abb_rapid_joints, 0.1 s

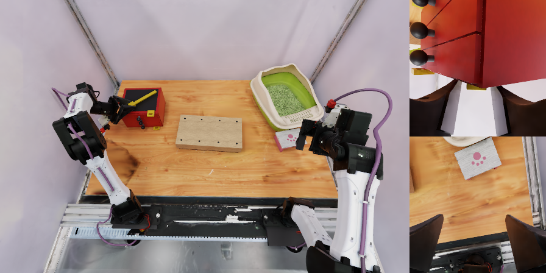R joints -14 49 67 -62 -2 -2, 210 -348 254, 69 -13 -71, -18 -98 0, 87. L joints 27 124 102 -58 42 -108, 475 391 132, 42 -53 -73, 76 65 -3, 42. Camera -115 11 854, 50 2 -86, 2 -100 -2
T_ROB_R: MoveAbsJ [-13.6,49.4,66.6,-62.2,-2.1,-2.3], vmax, fine, tool0;
T_ROB_R: g_MoveTo 86.8;
T_ROB_L: MoveAbsJ [27.0,123.9,102.3,-57.5,41.9,-108.3], vmax, fine, tool0;
T_ROB_L: g_MoveTo 42.1;

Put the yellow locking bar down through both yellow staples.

T_ROB_R: g_MoveTo 87.0;
T_ROB_L: MoveAbsJ [27.0,123.5,102.3,-57.4,41.8,-108.3], vmax, fine, tool0;
T_ROB_L: g_MoveTo 43.0;
